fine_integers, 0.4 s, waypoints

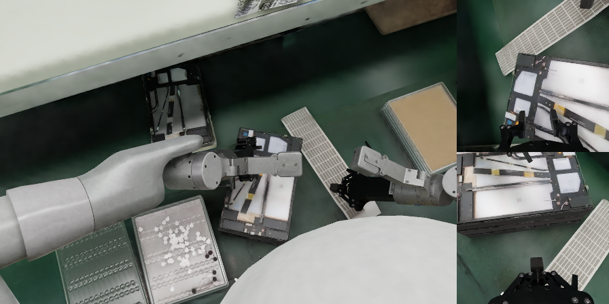R 250 -248 101, 44 55 -71, 80 -60 3, 0. L 369 -108 125, 20 -58 -79, -88 25 -40, 35. Camera 118 51 905, 34 -13 -93, -35 -94 0
24973,-24818,10096,-23584,-11982,-9899,0,36858,-10755,12538,15692,-23433,9362,3463

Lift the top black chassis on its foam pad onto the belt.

26876,-21387,9980,-23996,-12686,-9505,0,37487,-6203,12336,13030,-24842,11828,3772
